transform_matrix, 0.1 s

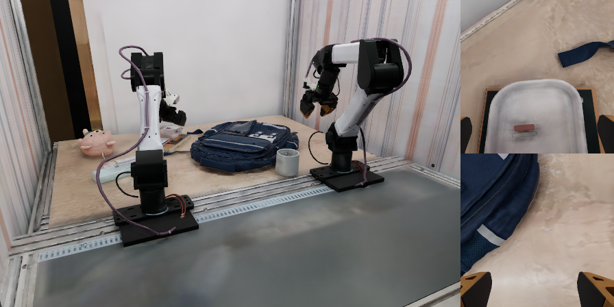R 206 -346 151, 41 -4 -91, -9 -100 1, 63. L 581 110 80, 58 -43 -70, -66 -75 -8, 92. Camera -761 425 457, 85 -38 -36, -41 -91 0
right matrix: 0.910 -0.088 0.406 0.206 -0.078 -0.996 -0.041 -0.346 0.408 0.006 -0.913 0.151; gripper: 0.063
left matrix: 0.489 -0.656 0.575 0.581 -0.507 -0.750 -0.425 0.110 0.710 -0.084 -0.699 0.080; gripper: 0.092

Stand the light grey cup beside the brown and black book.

right matrix: 0.910 -0.089 0.404 0.206 -0.078 -0.996 -0.043 -0.346 0.406 0.008 -0.914 0.151
left matrix: 0.553 -0.645 0.527 0.532 -0.494 -0.763 -0.416 0.097 0.671 -0.031 -0.741 0.140; gripper: 0.093
